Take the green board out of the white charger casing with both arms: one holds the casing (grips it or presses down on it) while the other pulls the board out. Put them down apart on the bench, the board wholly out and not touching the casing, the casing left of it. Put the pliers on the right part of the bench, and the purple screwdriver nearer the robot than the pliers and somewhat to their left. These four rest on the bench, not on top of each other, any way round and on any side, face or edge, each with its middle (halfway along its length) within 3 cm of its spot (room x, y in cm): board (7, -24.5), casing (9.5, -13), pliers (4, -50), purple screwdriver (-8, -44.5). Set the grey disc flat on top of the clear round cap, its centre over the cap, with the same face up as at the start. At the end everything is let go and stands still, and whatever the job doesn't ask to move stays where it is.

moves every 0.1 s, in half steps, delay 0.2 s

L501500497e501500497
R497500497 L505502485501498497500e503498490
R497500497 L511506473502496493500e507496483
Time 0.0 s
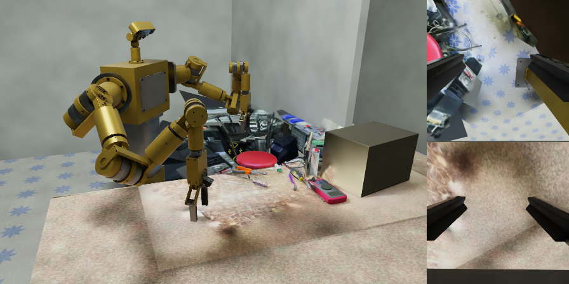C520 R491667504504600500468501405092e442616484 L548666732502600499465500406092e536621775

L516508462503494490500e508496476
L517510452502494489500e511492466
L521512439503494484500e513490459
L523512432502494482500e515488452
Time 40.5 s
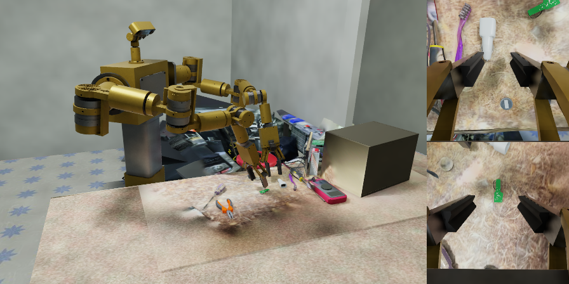C520 R554680592534591524557500418069e472587522 L573685628512596476402507481043e539592714

L504498511
hold
hold
hold
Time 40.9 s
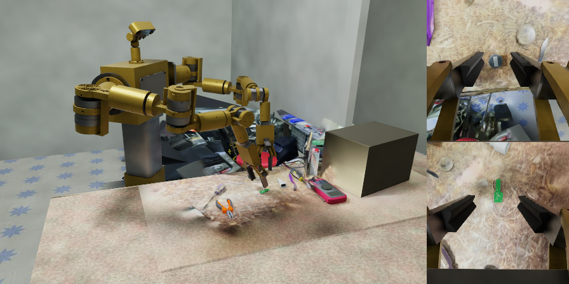C520 R554679592534591524557500418069e472587522 L566687643503599487402500478043e542589719

L503508501e499504498
L504522501e497514499
L503524503500498500500e497516499
L499514503e498508501
L499504503
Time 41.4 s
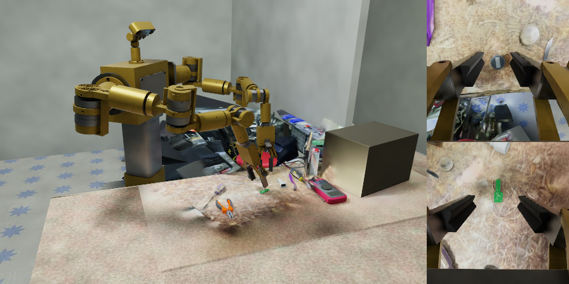C520 R554679592534591524557500418069e472587522 L568689643503599487402500478043e542590718

hold
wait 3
L500502500500500500494
L500504500500500500494
L500506500500500500495
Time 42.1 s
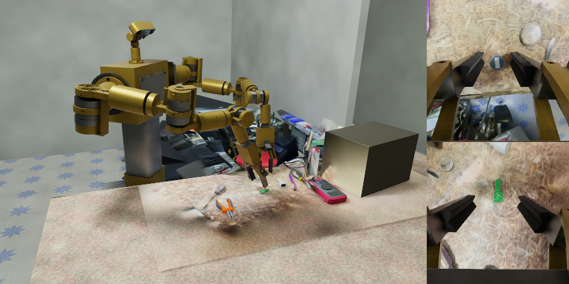C520 R554679592534591524557500418069e472587522 L567690643503599486403500478042e542591718

L500506500
L500504500
L501504502
L501504502500500500483
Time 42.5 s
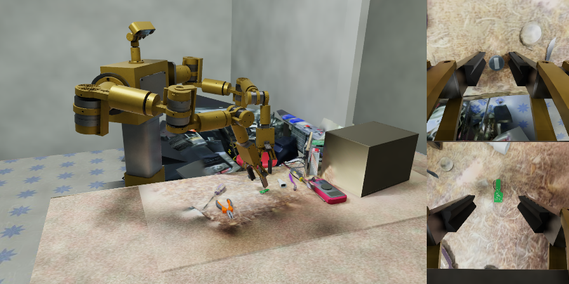C520 R554679592534591524557500418069e472587522 L567691643503599486403500478037e542591719

L500502500500500500483
L500500500500500500490
L501502502500500500493
L500502500500500500493
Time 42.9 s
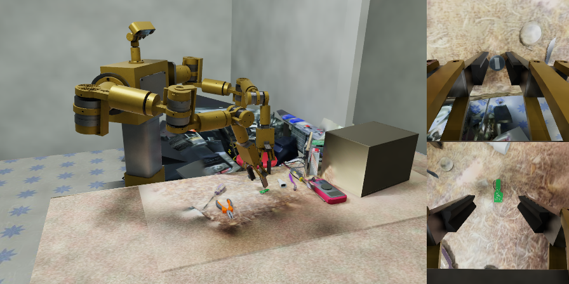C520 R554679592534591524557500418069e472587522 L567691642503599486403500478027e542591719

L500502500500500500493
L500492500
L501484502
L501482502
L502482499
L502488499
L500496500
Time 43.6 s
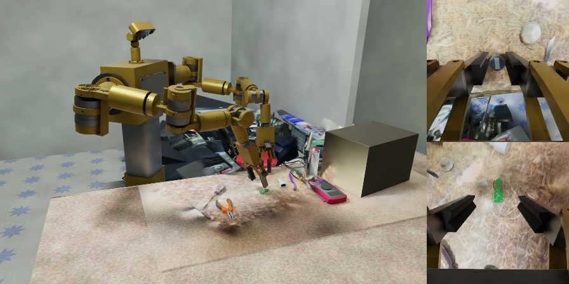C520 R554679592534591524557500418069e472587522 L567689643503599487403500478027e542590719

hold
hold
hold
L494500489
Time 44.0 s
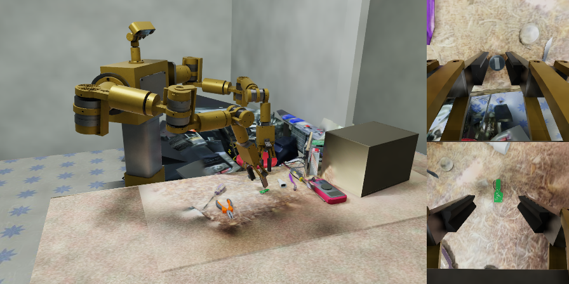C520 R554679592534591524557500418069e472587522 L567688643503599487403500478027e542590719

L486500479
L481500477
L481500477
L483500476
L483500476
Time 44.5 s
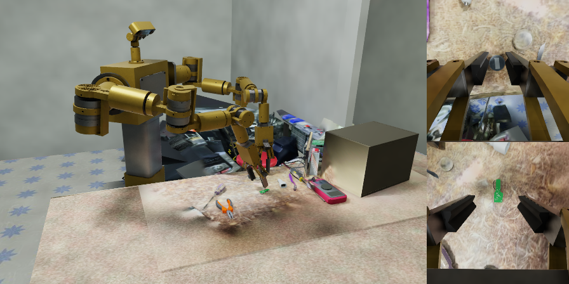C520 R554679592534591524557500418069e472587522 L565688640503599486403500477027e541590716

L481500477
L481500477
L483500476
L481500477
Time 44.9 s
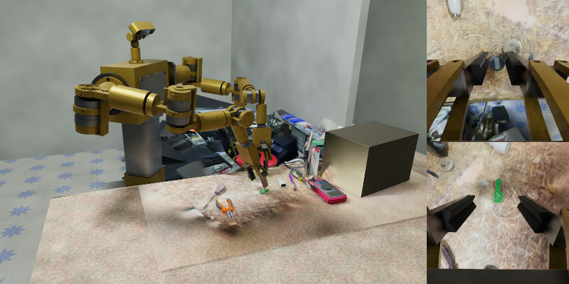C520 R554679592534591524557500418069e472587522 L561688635503599487403500477027e539590712

L481500477
L483500476
L488504483
L490508491
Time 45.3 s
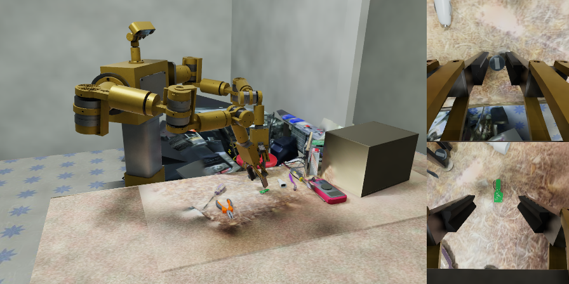C520 R554679592534591524557500418069e472587522 L558688630503599487403500477027e536590708

L496510495
L499512498
L498508501501500502514
L498502501501500502513
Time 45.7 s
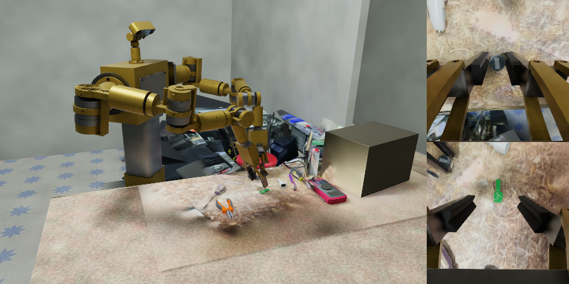C520 R554679592534591524557500418069e472587522 L556689628503599486403500477027e535590706

L500500500500500500510
hold
hold
hold
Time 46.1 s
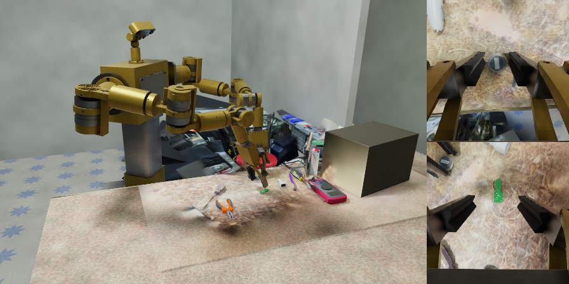C520 R554679592534591524557500418069e472587522 L557690628503599486403500477038e534590705

L499488498
L499478498
L499474498500500500531
L499472498500500500531
L502472499499500498521
L501472497
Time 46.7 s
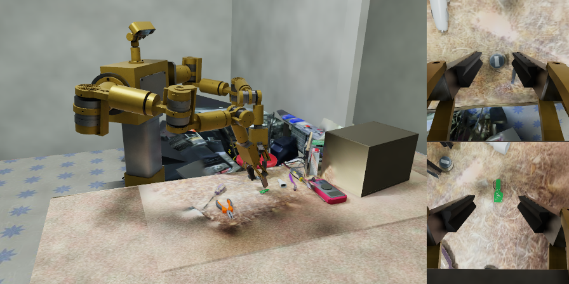C520 R554679592534591524557500418069e472587522 L556686629503599487403500477057e535588705

L501472497
L502470499
L502470499
L502472499
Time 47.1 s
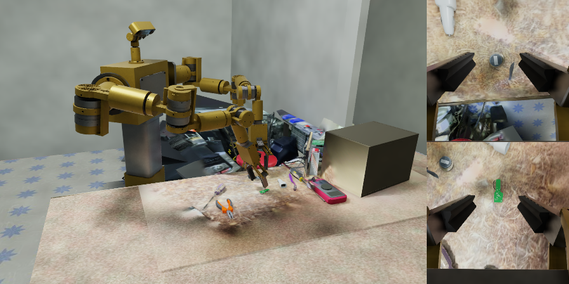C520 R554679592534591524557500418069e472587522 L556681628503599487403500477069e535585705

L502484499
L501494497
hold
hold
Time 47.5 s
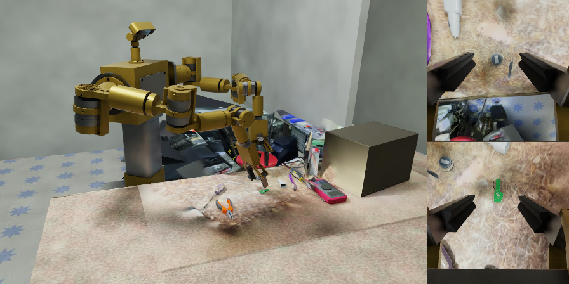C520 R554679592534591524557500418069e472587522 L556676628503599487403500477069e535583705

hold
hold
hold
hold
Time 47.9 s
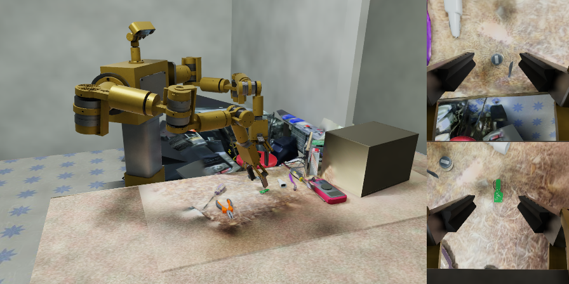C520 R554679592534591524557500418069e472587522 L556676628503599487403500477069e535583705

hold
hold
hold
hold
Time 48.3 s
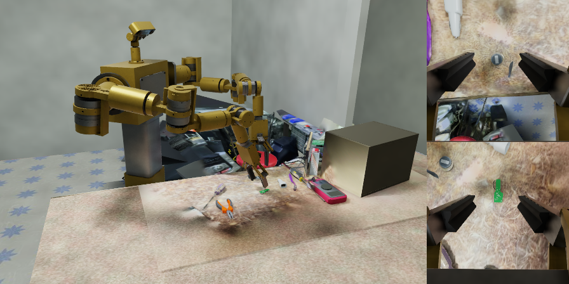C520 R554679592534591524557500418069e472587522 L556676628503599487403500477069e535583705

hold
hold
hold
hold
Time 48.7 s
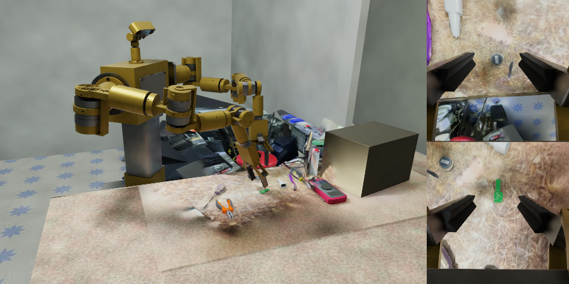C520 R554679592534591524557500418069e472587522 L556676628503599487403500477069e535583705

done
